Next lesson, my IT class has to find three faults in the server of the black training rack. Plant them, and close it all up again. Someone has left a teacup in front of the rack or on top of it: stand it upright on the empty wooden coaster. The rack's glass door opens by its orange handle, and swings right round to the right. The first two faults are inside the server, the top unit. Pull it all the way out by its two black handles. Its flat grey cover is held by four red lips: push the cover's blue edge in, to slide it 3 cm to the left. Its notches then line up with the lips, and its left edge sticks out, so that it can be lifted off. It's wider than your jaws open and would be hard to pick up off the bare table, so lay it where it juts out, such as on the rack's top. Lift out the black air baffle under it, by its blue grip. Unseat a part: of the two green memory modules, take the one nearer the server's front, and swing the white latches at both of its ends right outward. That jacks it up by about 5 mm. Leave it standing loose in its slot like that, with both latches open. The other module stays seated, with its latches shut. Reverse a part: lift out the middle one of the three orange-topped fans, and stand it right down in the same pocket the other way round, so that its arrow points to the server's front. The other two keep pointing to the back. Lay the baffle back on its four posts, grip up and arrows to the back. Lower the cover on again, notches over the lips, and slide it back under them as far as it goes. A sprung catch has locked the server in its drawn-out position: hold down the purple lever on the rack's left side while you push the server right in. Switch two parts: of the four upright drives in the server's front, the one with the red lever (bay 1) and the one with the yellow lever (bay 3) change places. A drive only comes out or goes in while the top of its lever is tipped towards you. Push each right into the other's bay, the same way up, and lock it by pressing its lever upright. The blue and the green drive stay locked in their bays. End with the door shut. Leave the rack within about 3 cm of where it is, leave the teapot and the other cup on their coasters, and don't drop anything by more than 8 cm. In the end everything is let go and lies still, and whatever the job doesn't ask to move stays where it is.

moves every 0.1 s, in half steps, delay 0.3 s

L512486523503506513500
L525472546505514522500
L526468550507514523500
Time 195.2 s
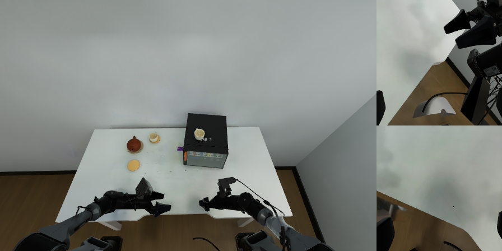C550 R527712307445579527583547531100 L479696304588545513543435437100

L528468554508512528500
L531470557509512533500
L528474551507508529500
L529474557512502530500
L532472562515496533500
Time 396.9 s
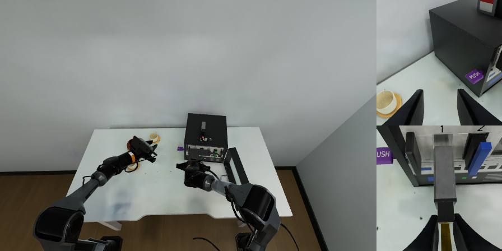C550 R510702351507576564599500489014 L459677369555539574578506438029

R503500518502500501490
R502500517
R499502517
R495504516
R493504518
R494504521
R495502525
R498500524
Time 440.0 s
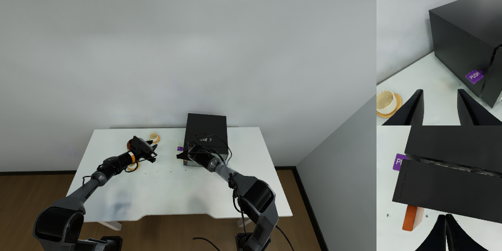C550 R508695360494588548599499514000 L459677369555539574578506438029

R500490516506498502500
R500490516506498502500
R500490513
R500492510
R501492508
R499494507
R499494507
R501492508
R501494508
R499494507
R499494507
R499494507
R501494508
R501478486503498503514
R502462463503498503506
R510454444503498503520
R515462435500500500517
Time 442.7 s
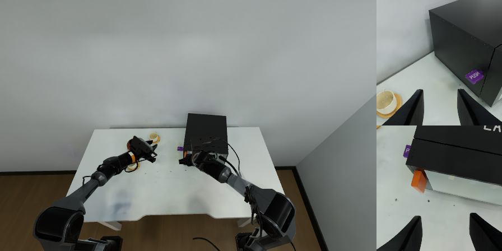C550 R511683348490585552599502515052 L459677369555539574578506438029

R514500467495500496500
R511504473495502496500
R508506478495502496500
R508508481495502496500
R507508482495502496500
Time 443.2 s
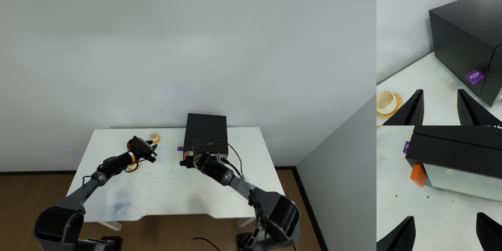C550 R512682345490585552599502516058 L459677369555539574578506438029

R508508484495502496500
R508506484495502496500
R508506484495500496500
R508506484495500496500
R507506485495502496500
R507508485495502496500
R507508485495502496500
R507508485495502496500
R505508484495502496500
R505508484495502496500
R506506487
R506506489
R506506489
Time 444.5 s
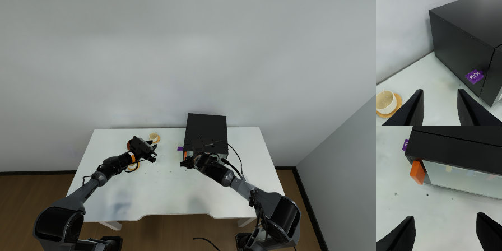C550 R512682344491585551599501515058 L459677369555539574578506438029

R504506488
R506506489
R506504489
R503504490
R505504491
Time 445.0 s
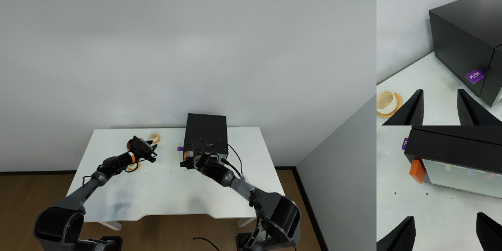C550 R512682344491586551599501515058 L459677369555539574578506438029

R503504490
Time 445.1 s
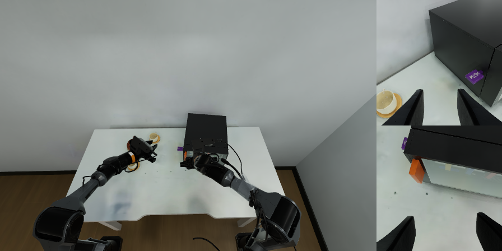C550 R512682344491586551599501515058 L459677369555539574578506438029

done
